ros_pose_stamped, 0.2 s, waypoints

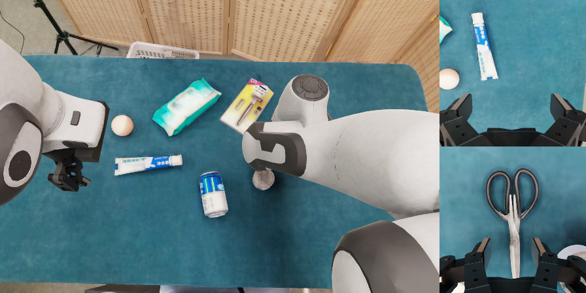R 496 -158 43, 1 1 -100, -99 -11 -1, 45. L 334 254 299, 0 -1 -100, -100 -3 0, 85. Camera 173 -10 854, 36 2 -93, 9 -100 1
right_pose: {position: {x: 0.4963, y: -0.1576, z: 0.0431}, orientation: {x: -0.745, y: 0.667, z: -0.001, w: 0.004}}
right_gripper: {position: 0.0451}
left_pose: {position: {x: 0.3337, y: 0.2536, z: 0.2994}, orientation: {x: 0.719, y: -0.695, z: 0.005, w: 0.003}}
left_gripper: {position: 0.0849}

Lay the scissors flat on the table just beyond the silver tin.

right_pose: {position: {x: 0.4925, y: -0.1599, z: 0.1011}, orientation: {x: -0.745, y: 0.667, z: 0.001, w: 0.001}}
right_gripper: {position: 0.0849}
